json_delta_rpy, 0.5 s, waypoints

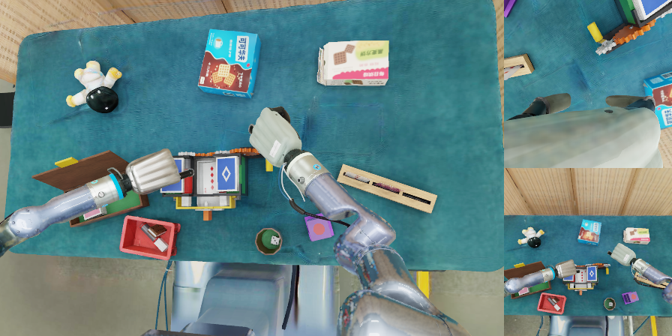R 481 -175 189, 15 -7 -99, 52 85 2, 44, tips -7 94 120, -20 138 141, -25 92 89, -46 87 89, -60 89 72. L 401 107 120, -28 2 -96, 33 -94 -11, 60, tips 30 88 123, 48 146 135, 43 85 81, 56 87 66, 71 88 55. Camera 342 -253 906, 10 19 -98, 1 -98 -19

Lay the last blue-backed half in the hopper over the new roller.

{"right": {"position": {"x": 0.7, "y": -1.0, "z": -0.2}, "grip": 0.41, "thumb": {"thumb_x": -0.1, "thumb_y": -0.1, "thumb_z": 0.2}, "index": {"index_x": 0.0, "index_y": 0.1, "index_z": 0.0}, "middle": {"middle_x": 0.0, "middle_y": 0.0, "middle_z": -0.1}}, "left": {"position": {"x": 0.0, "y": 0.0, "z": -14.0}, "rotation": {"roll": 0.0, "pitch": 0.1, "yaw": 0.0}, "grip": 0.42, "thumb": {"thumb_x": 0.1, "thumb_y": -0.2, "thumb_z": 0.2}}}
